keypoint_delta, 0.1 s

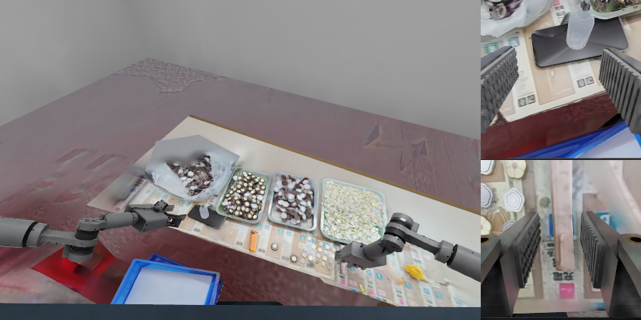R 401 842 257, 5 99 16, 94 1 -33, 30. L -239 724 399, 38 77 52, 81 0 -59, 56. Base. Camera 870, 0 73 68, 100 -1 0

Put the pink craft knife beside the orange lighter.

R502503501497501501506500499 L500500500504500497496500503 B500500500
